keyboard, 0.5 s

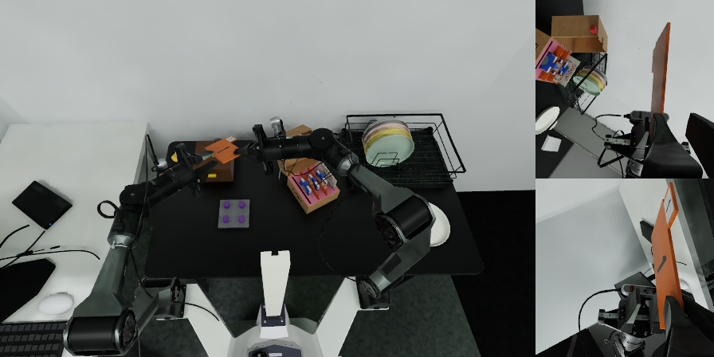R -83 655 471, -95 28 11, 21 89 -41, 3. L -157 652 449, 65 27 71, -17 -86 48, 23. Camera 1078, -1 86 51, 100 1 0

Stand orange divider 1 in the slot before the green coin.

R> d48 f9 s12 i10 e5 l8 x3 L> w1
